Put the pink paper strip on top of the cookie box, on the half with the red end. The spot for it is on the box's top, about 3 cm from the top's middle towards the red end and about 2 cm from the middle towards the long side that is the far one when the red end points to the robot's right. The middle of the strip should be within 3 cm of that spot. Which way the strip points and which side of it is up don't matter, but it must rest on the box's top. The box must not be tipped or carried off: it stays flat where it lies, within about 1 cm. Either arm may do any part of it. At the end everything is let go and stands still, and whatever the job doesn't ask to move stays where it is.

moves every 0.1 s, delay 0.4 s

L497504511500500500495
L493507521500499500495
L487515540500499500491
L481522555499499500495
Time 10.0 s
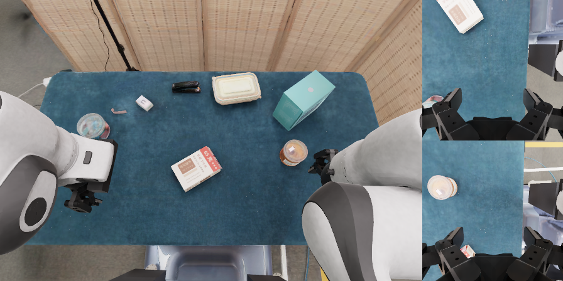C568 R562637272500600500496500400085e558552154 L438638277500600500495500400085e432552159

L474532571497498501491
L469539581496499501495
L467544588496499502491
L467547590496499502495
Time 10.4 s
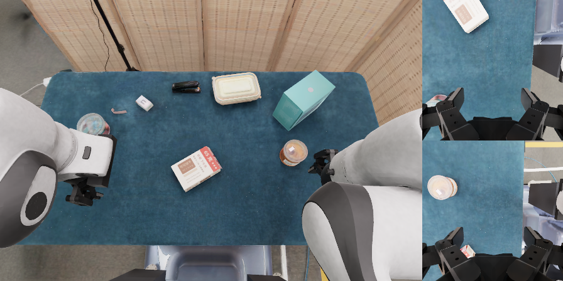C568 R562637272500600500496500400085e558552154 L437638282501600503496503400077e432551164

L468549589496499502490
L469549588497500502494
L470551586497500501491
L471553584498499501495
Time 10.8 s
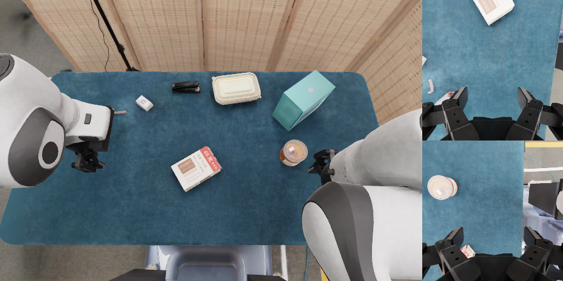C568 R562637272500600500496500400085e558552154 L430647302501600503500503400068e433545187

L473556582498499500491
L475560581499499499495
L477564578499499498490
L478568576500498498495
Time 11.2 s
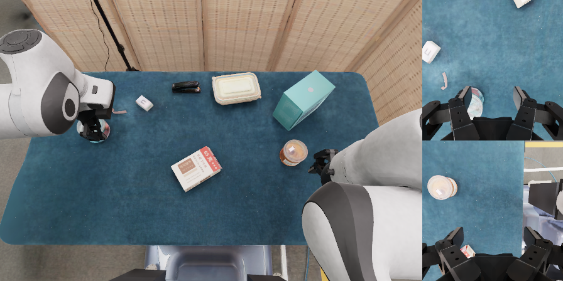C568 R562637272500600500496500400085e558552154 L421660326499600501501501400057e432547217

L482564565500499498490
L485558555500499498495
L491544541
L494531531
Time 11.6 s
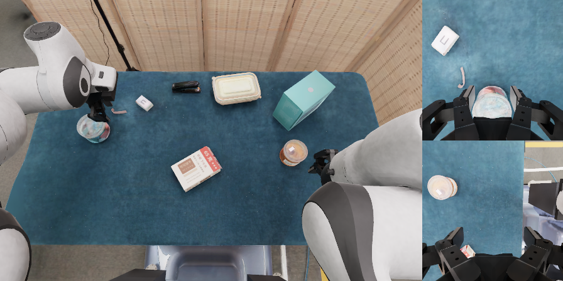C568 R562637272500600500496500400085e558552154 L414675346498600500503500400048e431558241

L498517520
L500508513
L502503507
L502502505
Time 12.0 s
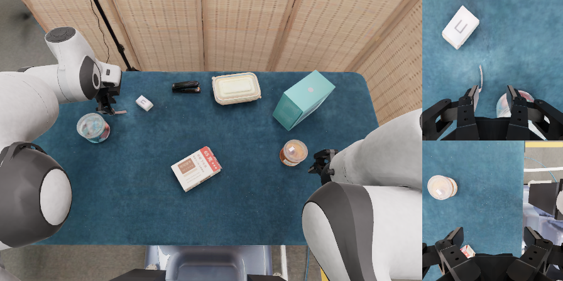C568 R562637272500600500496500400085e558552154 L409691360498600499505499400040e429572256

L502503503
L503504502
L502504502
L502504502
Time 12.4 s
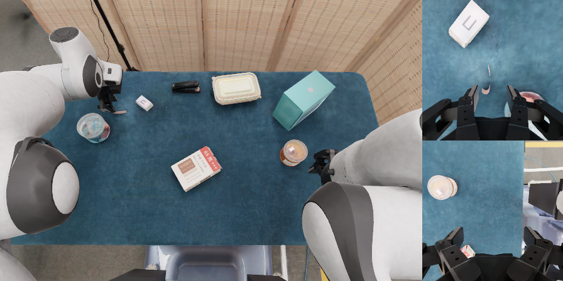C568 R562637272500600500496500400085e558552154 L408693363498600500505500400040e428576259

L501503502
L501502501
hold
hold
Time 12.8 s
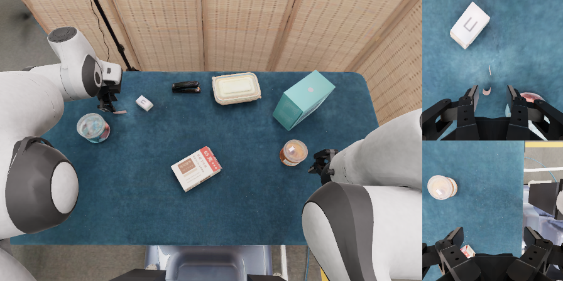C568 R562637272500600500496500400085e558552154 L408694364499600500505500400040e428576260

hold
hold
hold
hold
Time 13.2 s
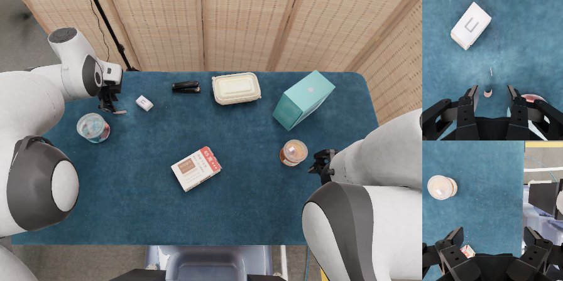C568 R562637272500600500496500400085e558552154 L409695364500600500505500400040e428577260

hold
L499510500
L498521501
L497531501
L497537503
L497534505
L498529507
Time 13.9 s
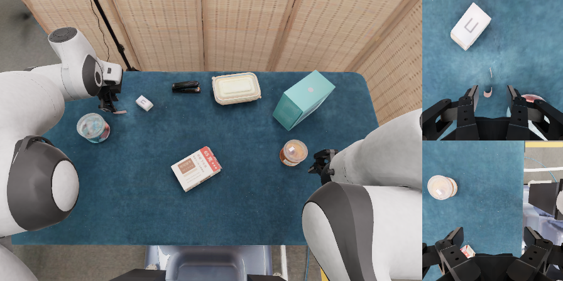C568 R562637272500600500496500400085e558552154 L409695364500600499505499400040e428577261

L499519508503499501500
L499512508503499501500
L499506507503499501500
L499503507503499500500
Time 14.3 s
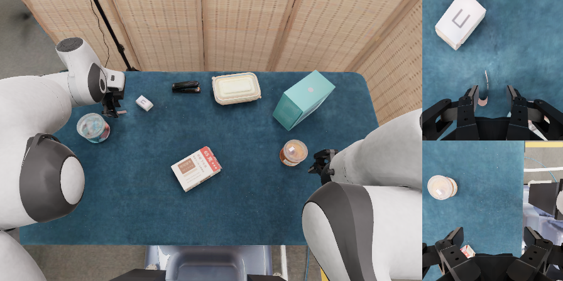C568 R562637272500600500496500400085e558552154 L408704362500600497505497400040e427581263

L499502506
L499502506
L499502505
L500502505
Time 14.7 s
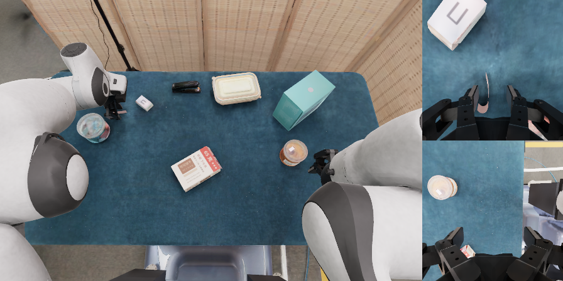C568 R562637272500600500496500400085e558552154 L408708363500600497505497400040e427584265

L500502504
L500502502
hold
hold
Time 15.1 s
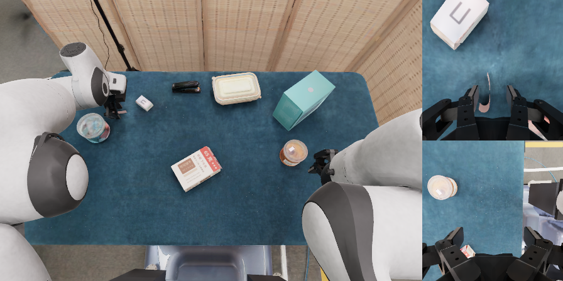C568 R562637272500600500496500400085e558552154 L408708364501600498505498400040e427584265

hold
hold
hold
L500499499500500501460
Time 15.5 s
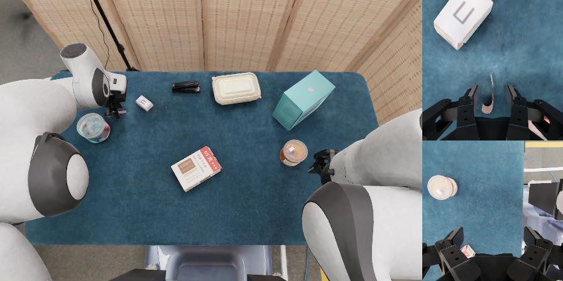C568 R562637272500600500496500400085e558552154 L408708365500600500505500400040e427584265

L500499499500500501460
L500499499500500501463
L501499499500500500479
L501499499500500500495
hold
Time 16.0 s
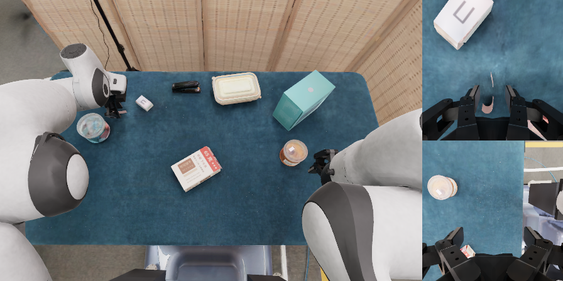C568 R562637272500600500496500400085e558552154 L408708365500600500505500400029e427584265

hold
hold
hold
hold
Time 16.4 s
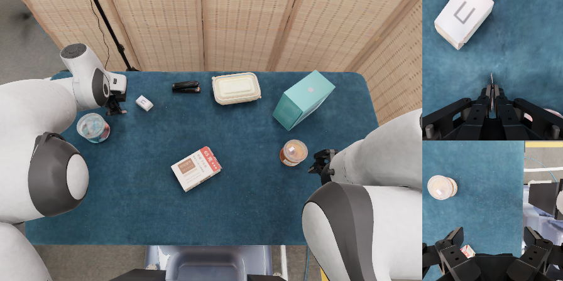C568 R562637272500600500496500400085e558552154 L408708365500600500505500400003e427584265

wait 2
L500493499
L500486498
L502472497
L504460495
L508453491
L512451486
L513461484497500501497
L512472483497500501497
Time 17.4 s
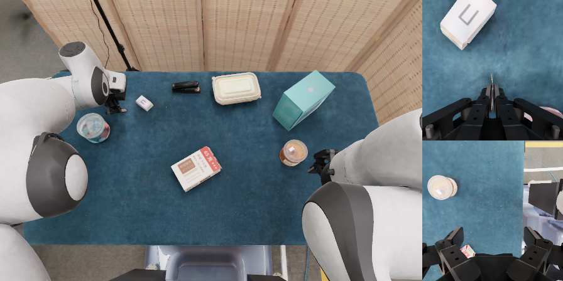C568 R562637272500600500496500400085e558552154 L408706366500600502505502400003e427583264

L507485484497500501497
L502494487497501502497
L498498489497501502497
L497499491497501502497
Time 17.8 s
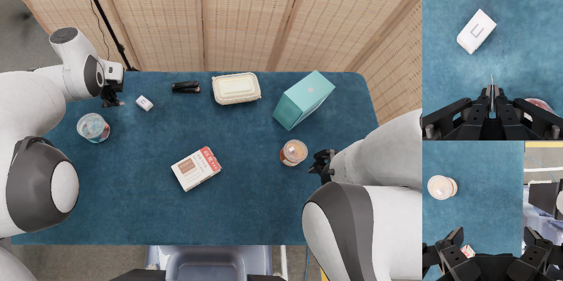C568 R562637272500600500496500400085e558552154 L411693365501600503506503400003e428576260

L497497493497501502497
L497497494497501502497
L497496495498501502497
L497496496
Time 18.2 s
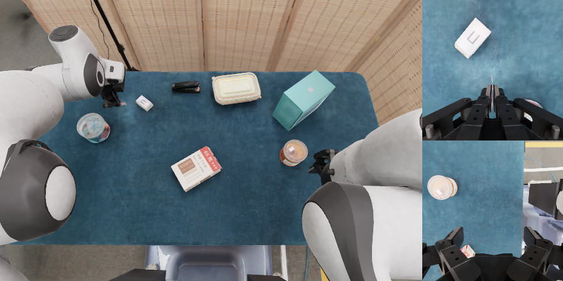C568 R562637272500600500496500400085e558552154 L413691364502600502506502400003e429574258

L498497498
L498499498
hold
hold
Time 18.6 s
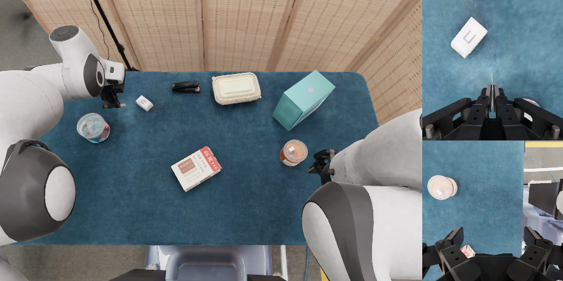C568 R562637272500600500496500400085e558552154 L413691362501600501505501400003e429573258

hold
hold
hold
hold
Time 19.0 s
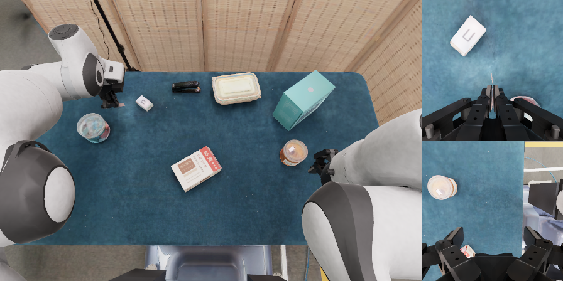C568 R562637272500600500496500400085e558552154 L412690362500600500505500400003e429573257

L510498495
L519496490
L535494479
L548491471
L560490462
L568489456
L572490452
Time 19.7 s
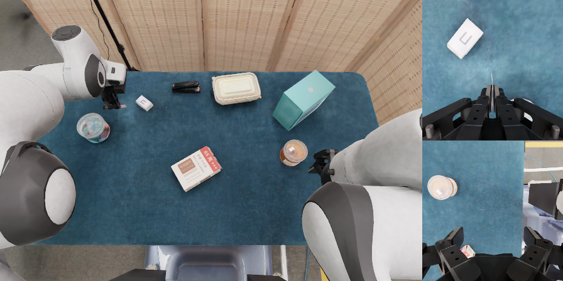C568 R562637272500600500496500400085e558552154 L415690360500600499505499400003e430572256

L573492450
L572494450
L571495452
L570497453
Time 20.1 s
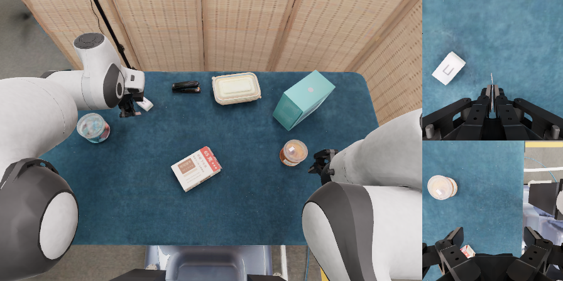C568 R562637272500600500496500400085e558552154 L432688350499600498505498400003e436565249

L570499455
L570502456
L571505456
L562508462
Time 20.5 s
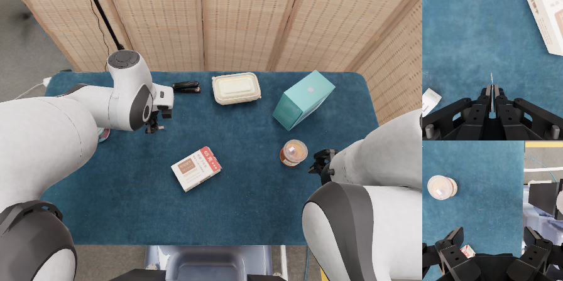C568 R562637272500600500496500400085e558552154 L455687335499600498505498400003e442558240

L554510468
L540512478
L530513486
L520513494
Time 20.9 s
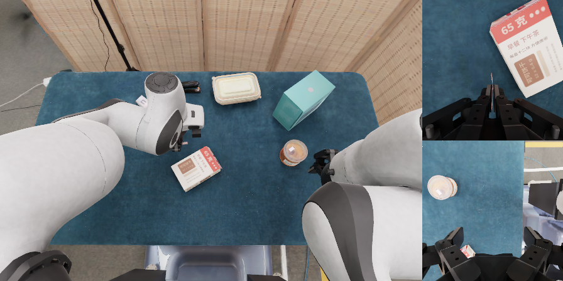C568 R562637272500600500496500400085e558552154 L477688321499600498505498400003e447555233

L515515499
L510514503
L508514506
L507512508
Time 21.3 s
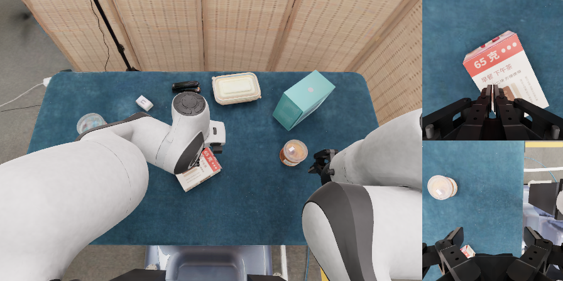C568 R562637272500600500496500400085e558552154 L489691311499600498505499400003e450554231

L507510509
L507508509
L507507509
L507507508
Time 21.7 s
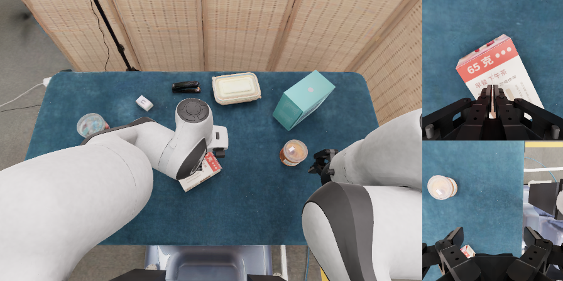C568 R562637272500600500496500400085e558552154 L490693309499600499505499400003e451554231

L505505507
L503503506
L501500506
L500499504
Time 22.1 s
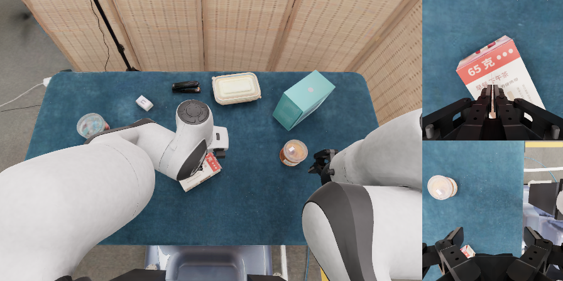C568 R562637272500600500496500400085e558552154 L491695310499600500505500400003e452555232

L499498502
hold
L500499497
L500499497
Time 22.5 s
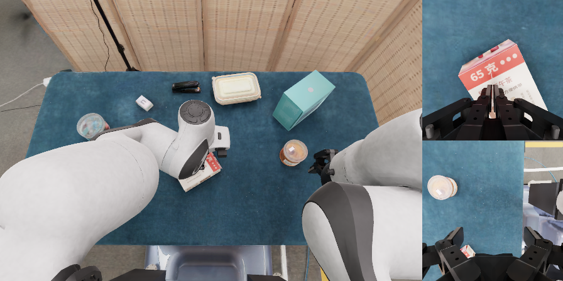C568 R562637272500600500496500400085e558552154 L492696311500600500505500400003e452556234

L499499497
L499499497
L498499498
L498499498
L498499498
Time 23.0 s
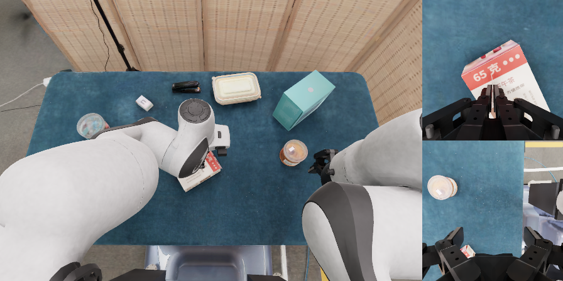C568 R562637272500600500496500400085e558552154 L493696312500600501505501400003e452556234

L499499498
L499499498
L499499499
hold
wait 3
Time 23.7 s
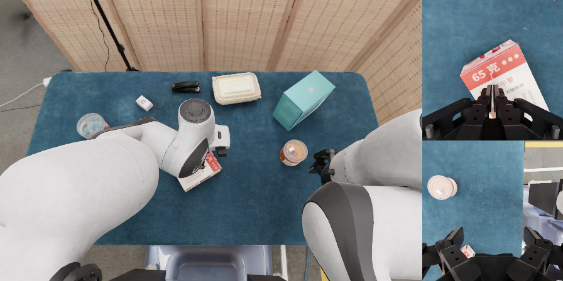C568 R562637272500600500496500400085e558552154 L493696312500600500505500400003e452556234

L499499499500500500532
L499499499500500500532
L499499499500500500531
L499499499500500500517
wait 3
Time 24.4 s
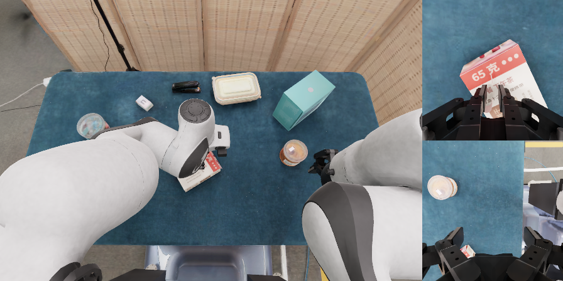C568 R562637272500600500496500400085e558552154 L492696312500600500505500400024e452556234

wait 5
L500494500500500500512
L500488500500500500512
L500477500500500500523
L501468501500500500513
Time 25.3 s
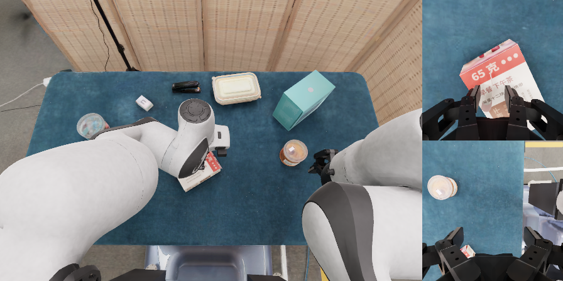C568 R562637272500600500496500400085e558552154 L492696311500600500505500400035e452556234

L501455501500500500523
L502446501500500499513
L503447501500500499523
L504452502500500499513
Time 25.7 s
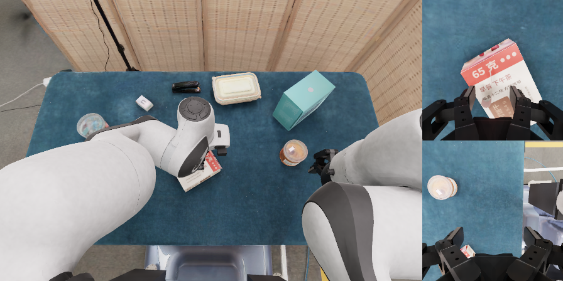C568 R562637272500600500496500400085e558552154 L492693311499600500505500400054e451555231

L505466502500500498513
L506478503
L507490503
L507498503
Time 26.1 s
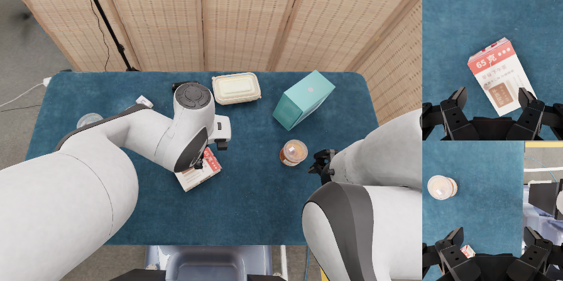C568 R562637272500600500496500400085e558552154 L491678311498600500505500400078e448550223

L507501504
L508502504
L508502504
L508502504
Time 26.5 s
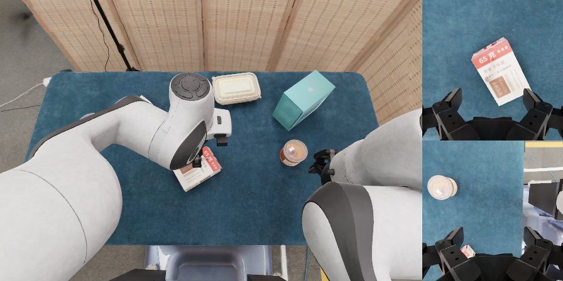C568 R562637272500600500496500400085e558552154 L490670310498600501505501400085e445548218

L508502504
L507502504
L505503504
L504503503
L502504502
L501503502
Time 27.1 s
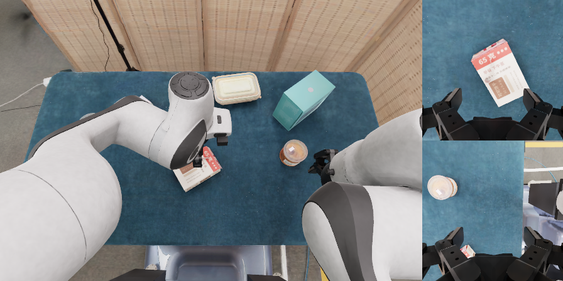C568 R562637272500600500496500400085e558552154 L491670310500600501506501400085e445548218

hold
hold
L499498500
L499498499
